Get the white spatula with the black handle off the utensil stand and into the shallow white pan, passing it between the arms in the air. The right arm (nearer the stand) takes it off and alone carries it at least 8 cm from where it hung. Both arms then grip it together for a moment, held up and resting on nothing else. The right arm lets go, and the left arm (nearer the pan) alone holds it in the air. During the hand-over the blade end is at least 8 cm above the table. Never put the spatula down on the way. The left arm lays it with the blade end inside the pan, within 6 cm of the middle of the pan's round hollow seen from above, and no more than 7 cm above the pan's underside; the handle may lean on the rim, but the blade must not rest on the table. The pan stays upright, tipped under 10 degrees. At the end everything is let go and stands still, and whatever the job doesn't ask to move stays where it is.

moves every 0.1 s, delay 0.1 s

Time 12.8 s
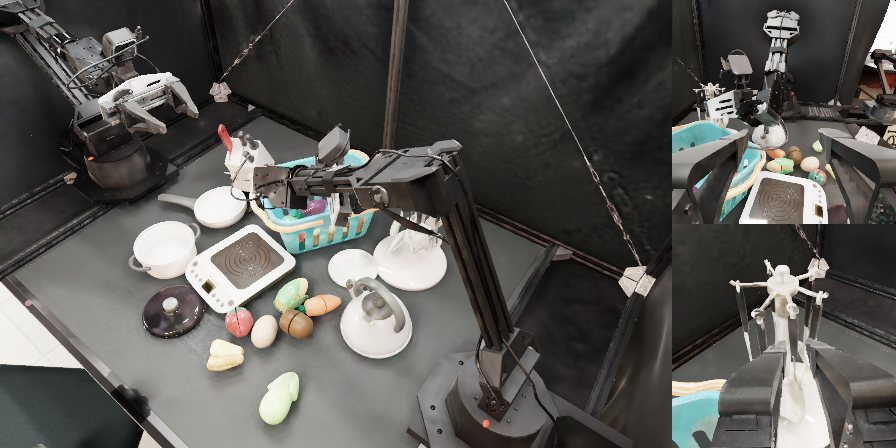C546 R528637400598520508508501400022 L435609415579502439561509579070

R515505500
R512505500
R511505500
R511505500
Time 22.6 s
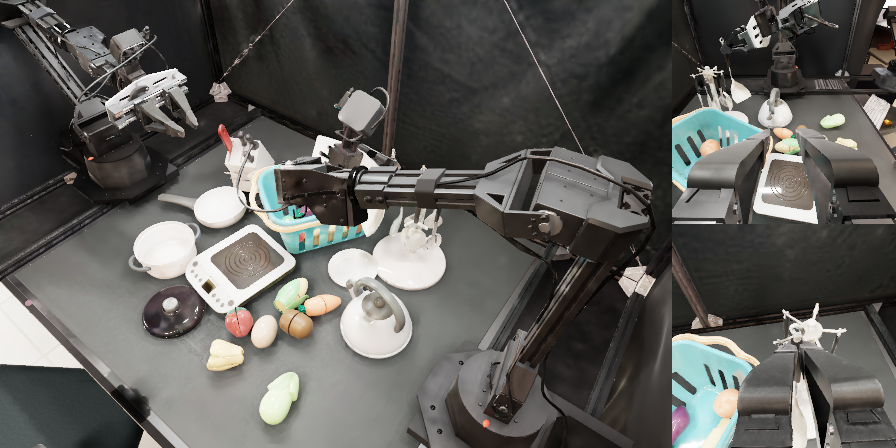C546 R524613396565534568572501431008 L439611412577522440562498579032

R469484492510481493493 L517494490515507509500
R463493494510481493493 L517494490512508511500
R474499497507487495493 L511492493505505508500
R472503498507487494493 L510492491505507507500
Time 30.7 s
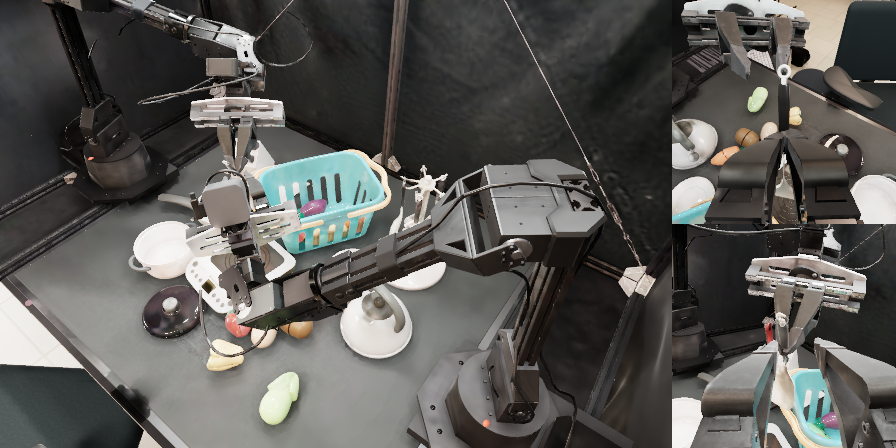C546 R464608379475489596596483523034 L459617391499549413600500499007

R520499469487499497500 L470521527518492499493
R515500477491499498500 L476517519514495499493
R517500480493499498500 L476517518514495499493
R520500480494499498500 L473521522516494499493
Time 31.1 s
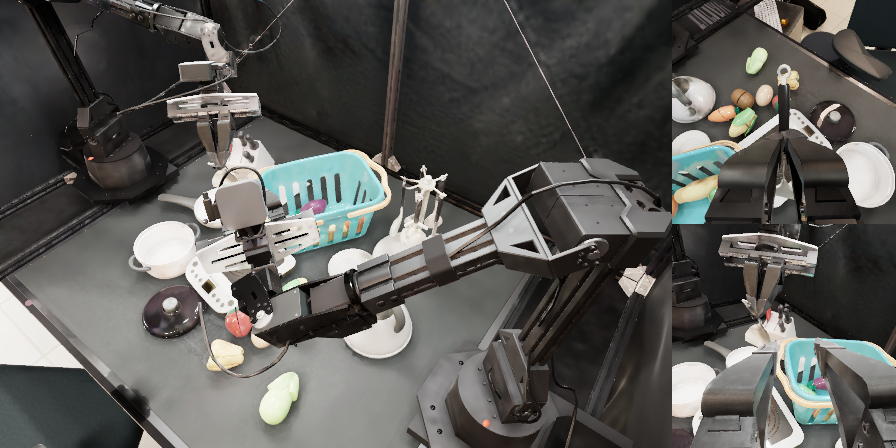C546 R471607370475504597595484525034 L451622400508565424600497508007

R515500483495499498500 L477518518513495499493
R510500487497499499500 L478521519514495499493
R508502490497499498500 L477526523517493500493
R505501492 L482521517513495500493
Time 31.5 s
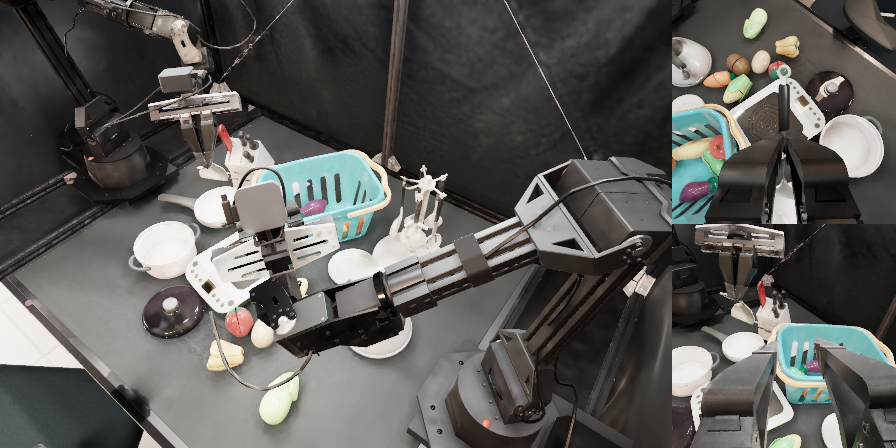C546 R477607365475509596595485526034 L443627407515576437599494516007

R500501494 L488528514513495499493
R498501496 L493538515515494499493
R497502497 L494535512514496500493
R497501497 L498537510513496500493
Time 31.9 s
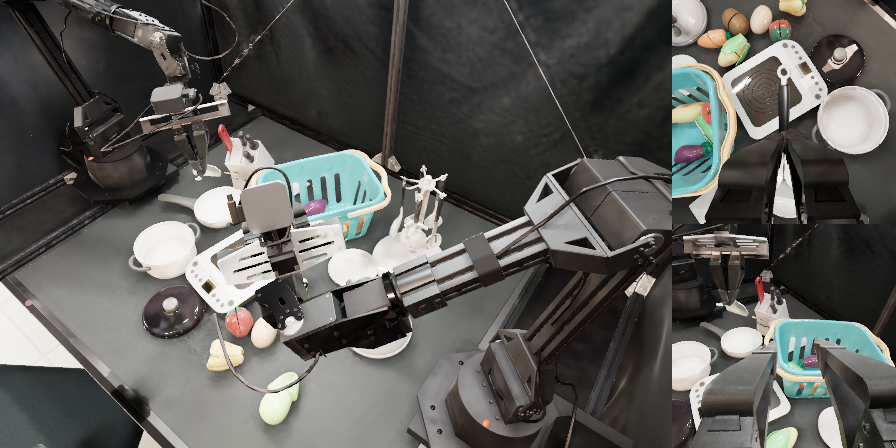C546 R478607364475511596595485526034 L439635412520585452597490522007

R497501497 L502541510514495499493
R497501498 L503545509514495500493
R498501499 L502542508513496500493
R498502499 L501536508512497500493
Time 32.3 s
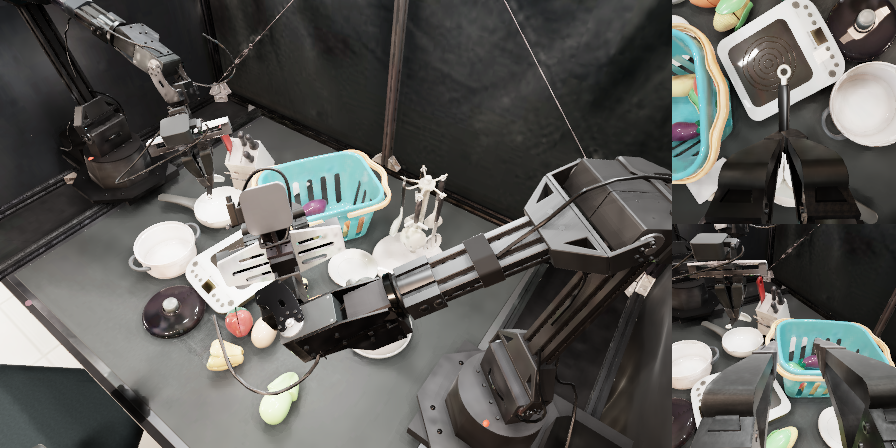C546 R478607364475511596595484527034 L440647415524591466595485527007

R498501499 L500531506510498500493
L500526505508499500493
L500522505507499500493
L499518504506499500493
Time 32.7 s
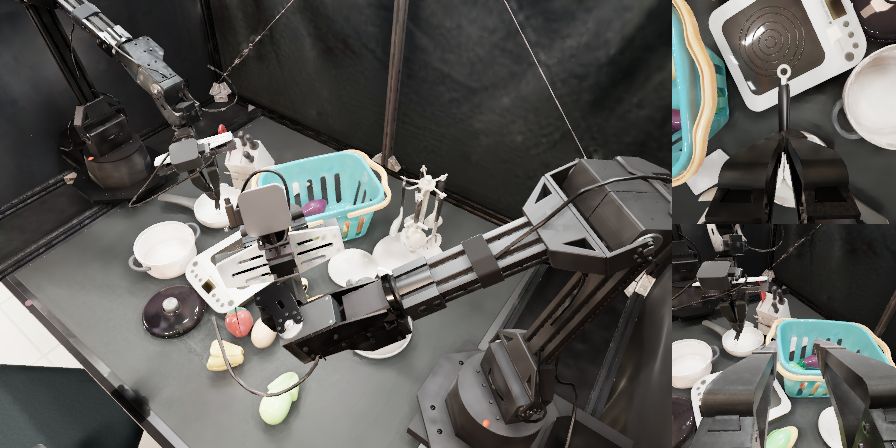C546 R478607363474511596595484527034 L442654416525594476594482529007

L498515504505500500493
L498515503504500500493
L498515503504500500493
L497515503504500500493
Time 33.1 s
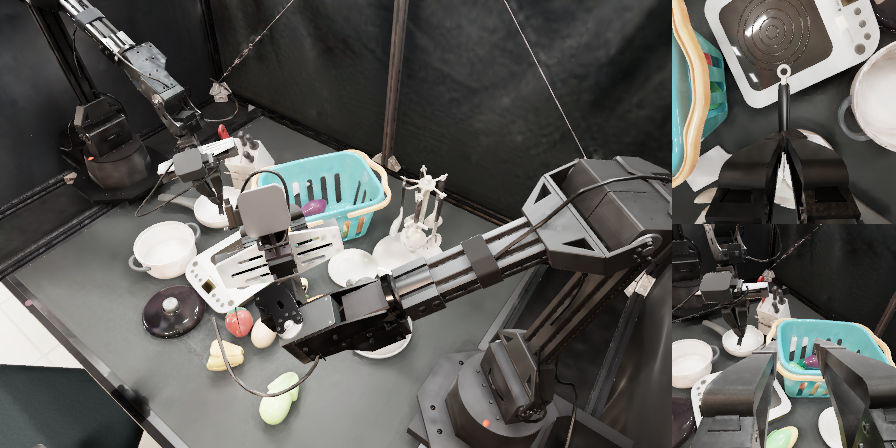C546 R478607363474511596595484527034 L442659417526595481593480531007

L497513503504500500493
L497510502503500501493
L496508502
L497506502
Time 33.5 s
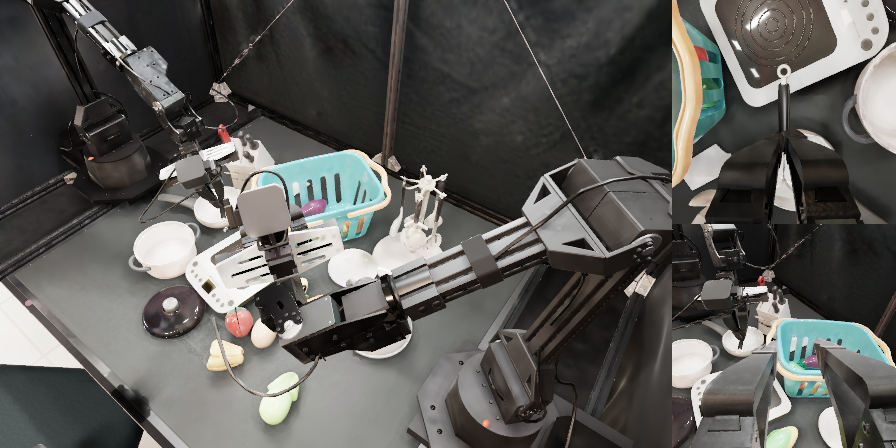C546 R478607363474511596595484527034 L442661418526595484593480531007

L497506502
L497506502
L497505501
L498503500
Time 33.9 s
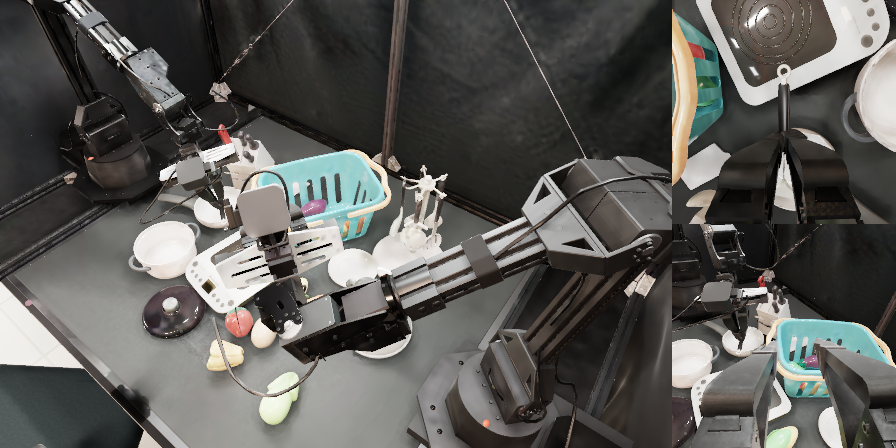C546 R478607363474511596595484527034 L442662418526595485593480531007

L499502500
hold
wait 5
L499507501
L500512500
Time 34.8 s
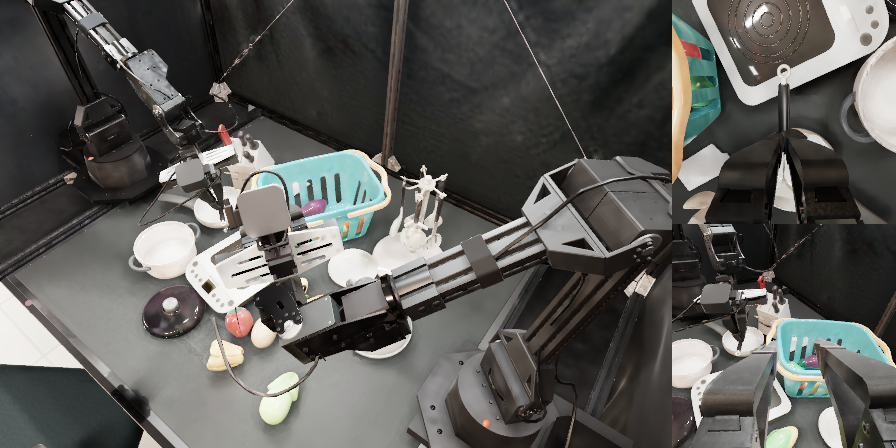C546 R478607363474511596595484527034 L442663418526596485593480531007

L500511500
L500509500
L500509501
L501509501
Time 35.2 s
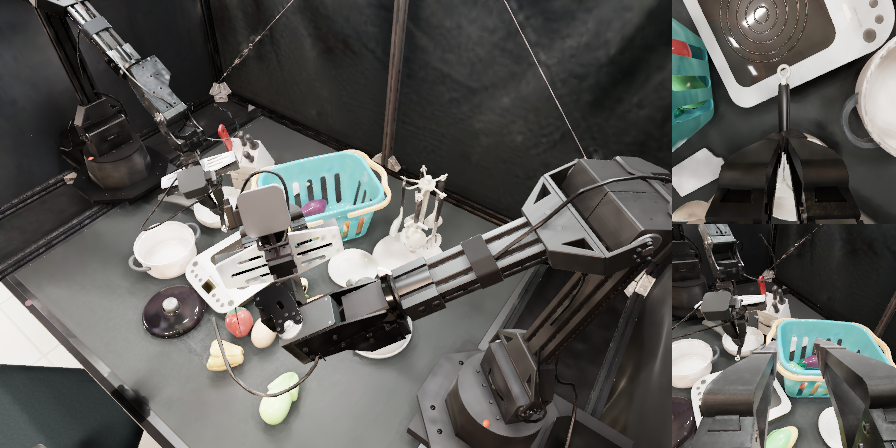C546 R478607363474511596595484527034 L441667418525596485593480530007

L501508501
L500508501
L501508501
L501507501
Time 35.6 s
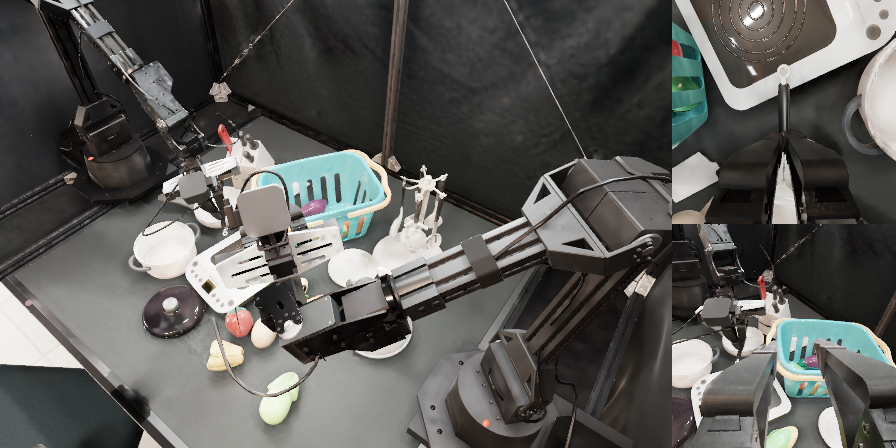C546 R478607363474511596595484527034 L441670418525596485593480530007

L501503501
hold
hold
hold
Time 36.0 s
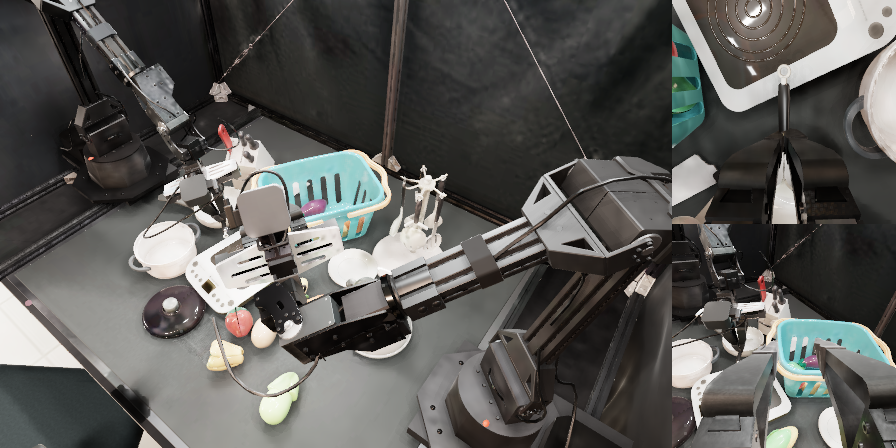C546 R478607363474511596595484527034 L441671418525596485593480530007

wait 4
L500501501500500500514
L500500501500500499514
L501500500500500499511
hold
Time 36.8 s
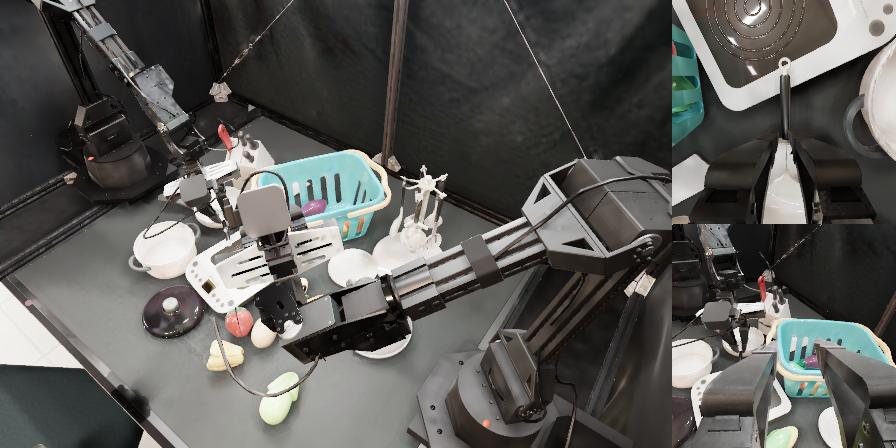C546 R478607363474511596595484527034 L441671418526595485593480530019

hold
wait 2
L498494501
L497488502
L494477503
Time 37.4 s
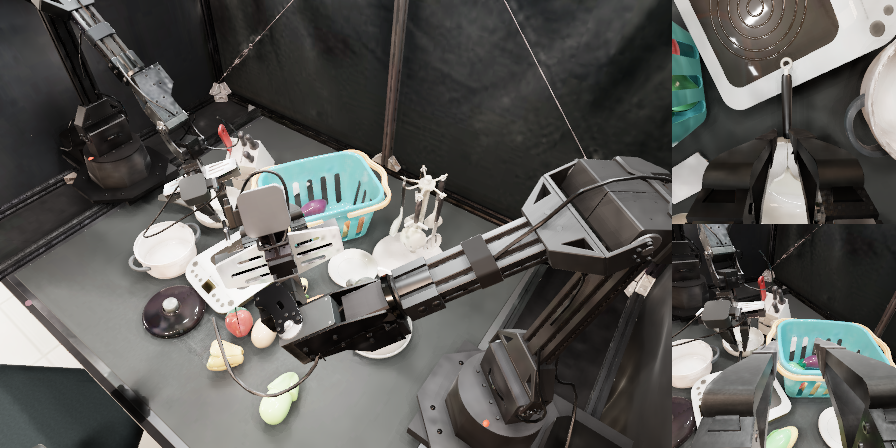C546 R478607363474511596595484527034 L441670418526595485593479530020

L493467504
L494455502
L495446500
L496451499
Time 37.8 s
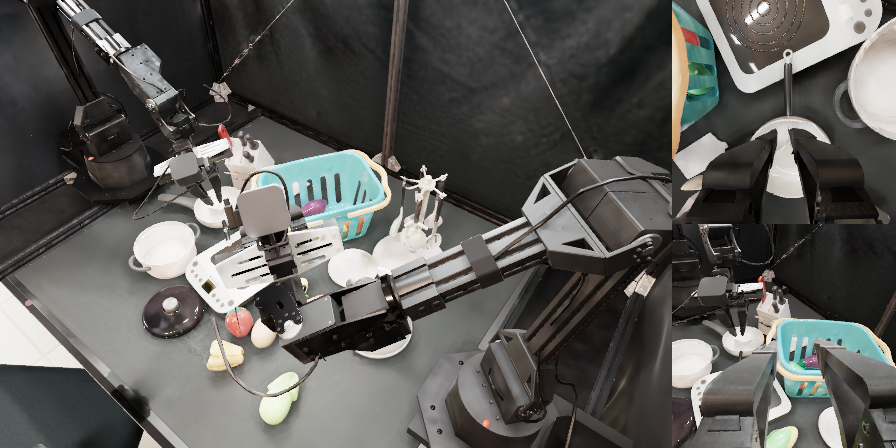C546 R478607363474511596595484527034 L439658421526596486593479531020

L497458499
L499474498
L500487496
L501495496
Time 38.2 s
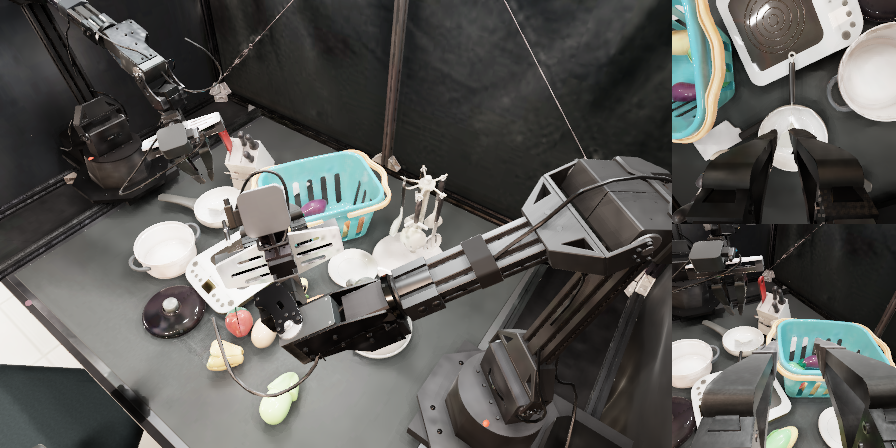C546 R478607363474511596595484527034 L437647422526595486593479532020

L501496496
L501496496
L502496496
L501497497
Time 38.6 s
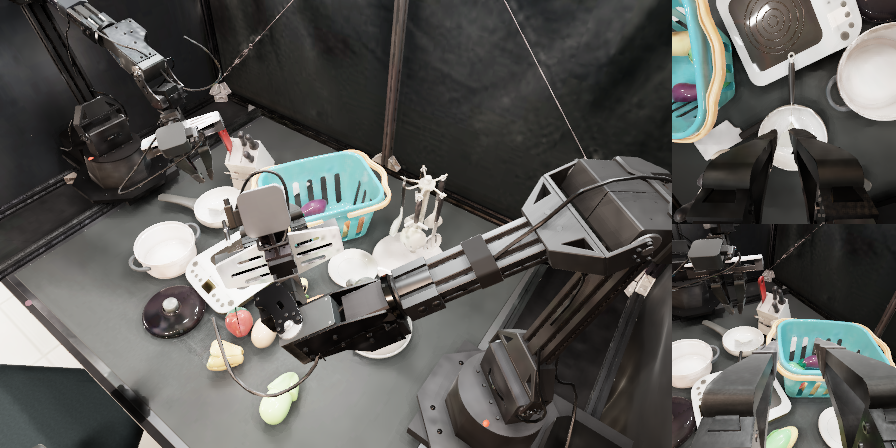C546 R478607363474511596595484527034 L437646421526595486593479531020

L501499498
hold
hold
hold
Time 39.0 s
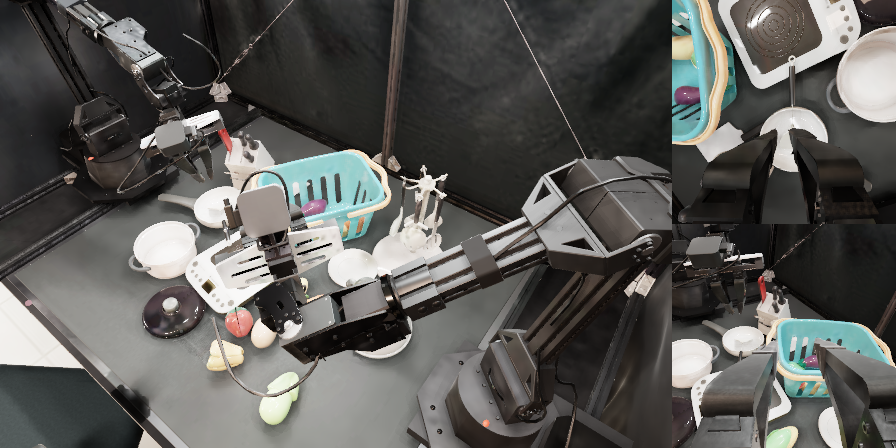C546 R478607363474511596595484527034 L438645421527595485593479531020

hold
hold
hold
hold
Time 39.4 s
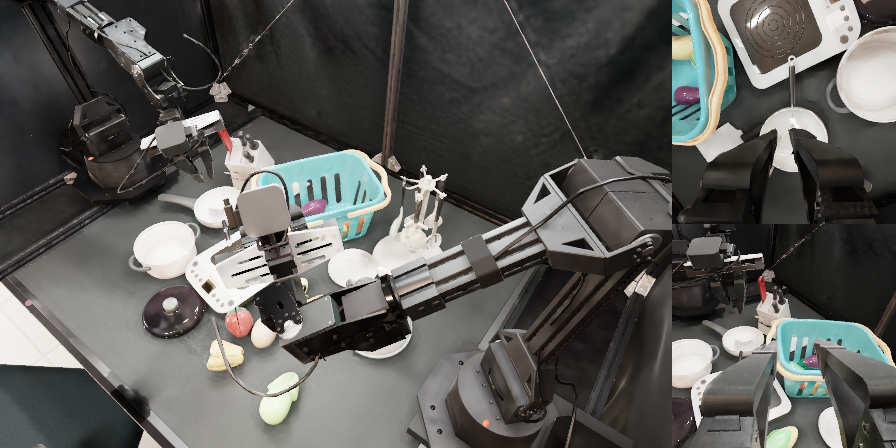C546 R478607363474511596595484527034 L438645421526595485593479531020

hold
hold
hold
hold
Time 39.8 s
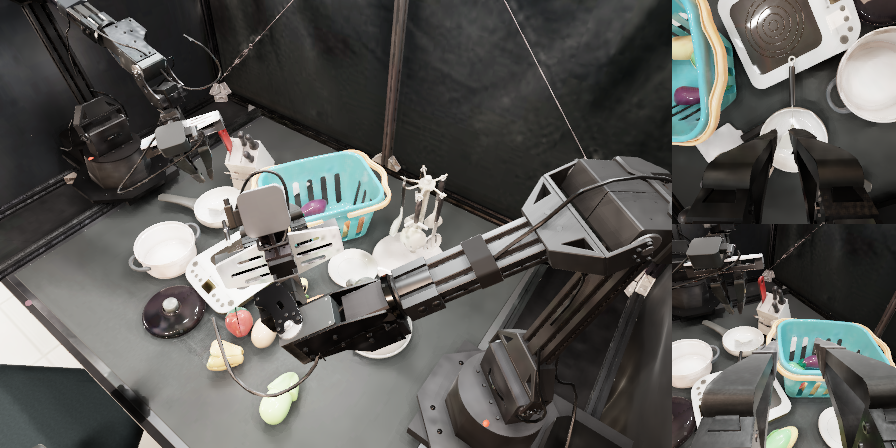C546 R478607363474511596595484527034 L438645421526595485593479531020

hold
hold
hold
hold
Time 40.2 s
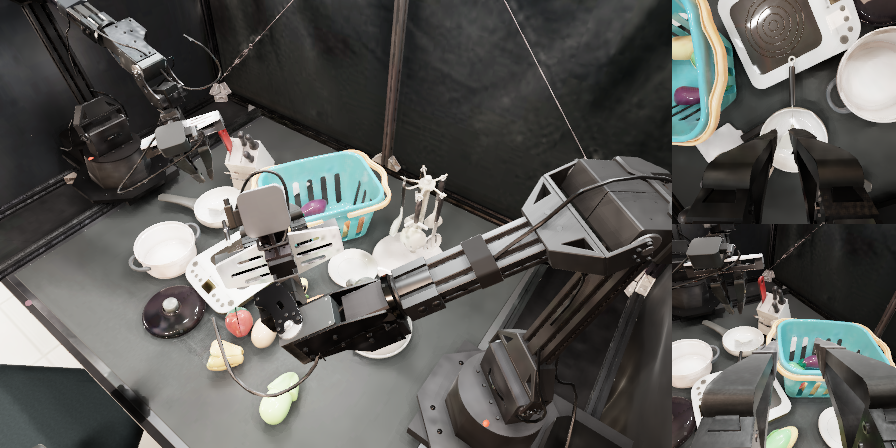C546 R478607363474511596595484527034 L438645421526595485593479531020

done
